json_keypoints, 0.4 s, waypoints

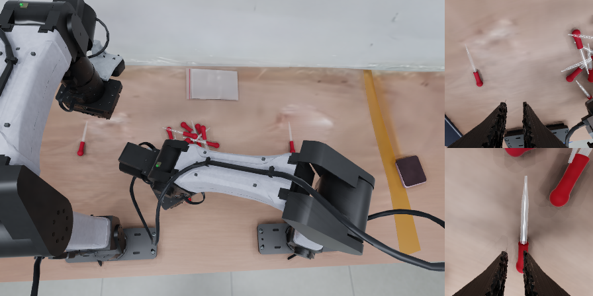R 116 67 32, 1 1 -100, 51 -86 0, 17. L 265 222 161, -2 -1 -100, -23 -97 1, 18. Camera -5 29 717, 32 -9 -94, -4 -100 9
{"right": {"points": [115.4, 66.4, 152.4, 106.5, 83.5, 32.5, 125.8, 51.4, 32.4]}, "left": {"points": [268.0, 222.5, 281.1, 261.0, 203.1, 161.3, 269.9, 240.1, 160.9]}}

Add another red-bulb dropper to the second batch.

{"right": {"points": [115.4, 60.2, 141.1, 104.5, 75.8, 21.1, 124.2, 43.5, 21.1]}, "left": {"points": [278.0, 207.0, 275.8, 263.4, 183.9, 157.5, 281.7, 217.0, 154.8]}}
